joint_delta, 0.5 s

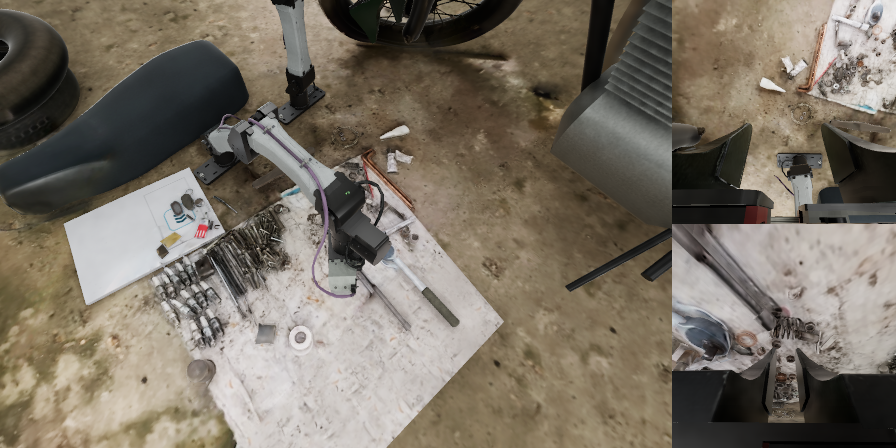R joints -1 144 135 -75 3 47, 485 -153 45, 10 -5 -99, -74 -67 -4, 23. L joints 10 87 125 -90 4 10, 281 209 362, 61 4 -79, 0 -100 -5, 87. Camera 667 -390 772, -30 34 -89, 74 67 0

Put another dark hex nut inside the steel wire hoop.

R462517510494499435499
